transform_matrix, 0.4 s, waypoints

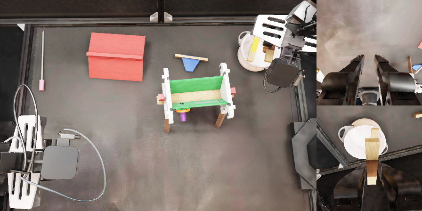R 271 -278 170, 25 -8 -97, 28 96 -1, 16. L -3 200 212, 0 -31 -95, 100 0 0, 15. Camera 4 -1 705, 20 1 -98, -1 -100 -1
right matrix: -0.926 0.284 0.249 0.271 0.273 0.959 -0.080 -0.278 -0.261 -0.007 -0.965 0.170; gripper: 0.016
left matrix: 0.003 1.000 -0.001 -0.003 0.951 -0.003 -0.309 0.200 -0.309 0.000 -0.951 0.212; gripper: 0.015

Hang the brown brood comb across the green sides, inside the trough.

right matrix: -0.959 0.099 0.264 0.207 0.096 0.995 -0.024 -0.159 -0.265 0.002 -0.964 0.255; gripper: 0.000
left matrix: 0.003 1.000 -0.001 -0.003 0.951 -0.003 -0.308 0.200 -0.308 0.000 -0.951 0.212; gripper: 0.016
